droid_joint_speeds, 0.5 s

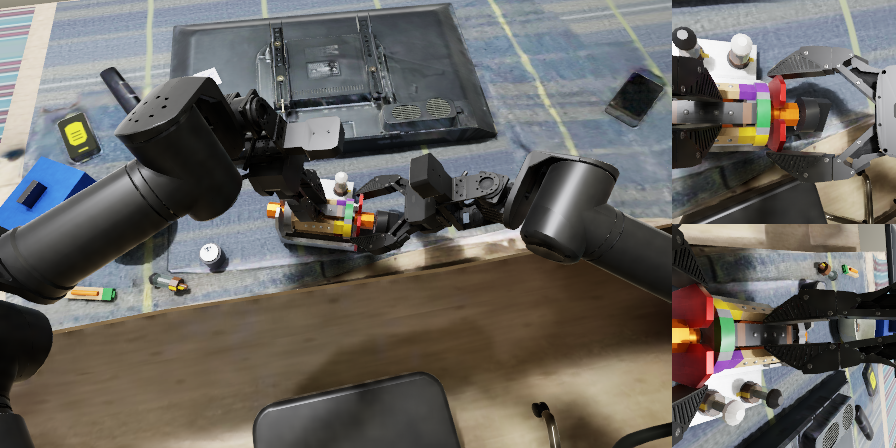R joints -41 -60 50 -120 -50 38 28, 449 -54 60, 23 75 -62, 96 -29 0, 88. L joints -87 33 -83 -97 19 46 -73, 468 15 101, -5 -33 -94, -96 28 -5, 21. Camera 184 30 691, 38 -7 -92, -17 -98 0

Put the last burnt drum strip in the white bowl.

[0.00, 0.00, 0.00, 0.00, -0.01, -0.02, 0.00, 0.56, 0.00, 0.03, 0.00, 0.00, 0.00, -0.03, -0.01, 1.00]
